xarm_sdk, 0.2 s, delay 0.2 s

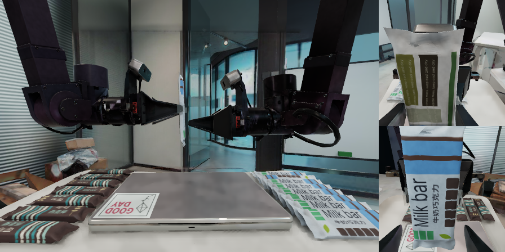R 321 -18 168, 0 100 -2, 100 0 -2, 62. L 321 17 195, 1 -100 3, -100 -1 3, 49. Camera -34 -11 181, 100 1 -5, 1 -100 0
right.set_servo_cartesian([320.6, -18.5, 167.9, -139.0, -88.5, 49.2])
right.set_gripper_position(596)
left.set_servo_cartesian([321.1, 17.2, 194.9, 42.0, -87.9, 48.4])
left.set_gripper_position(477)

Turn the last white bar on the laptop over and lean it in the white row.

right.set_servo_cartesian([321.2, -3.8, 166.4, -144.5, -88.0, 55.0])
right.set_gripper_position(597)
left.set_servo_cartesian([321.1, 17.2, 194.8, 44.1, -87.8, 46.2])
left.set_gripper_position(62)
